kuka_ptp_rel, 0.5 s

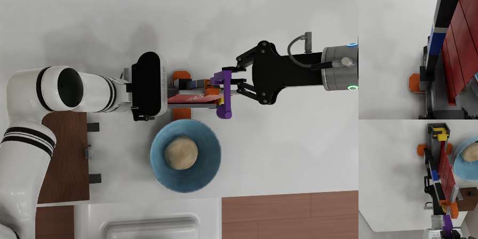R joints 64 72 33 70 -44 52 107, 367 -3 287, -2 70 -71, -100 -3 -1, 11. L joints -41 -108 116 37 -86 -58 93, 342 79 44, 1 -54 -84, -100 -3 0, 44. Camera 303 205 854, 0 -22 -98, 1 -98 22

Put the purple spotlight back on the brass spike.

R: PTP_REL {A1 -0.79, A2 1.01, A3 -0.73, A4 0.16, A5 -1.05, A6 -1.57, A7 -0.52}
R: GRIP(0.0)
L: GRIP(0.2)
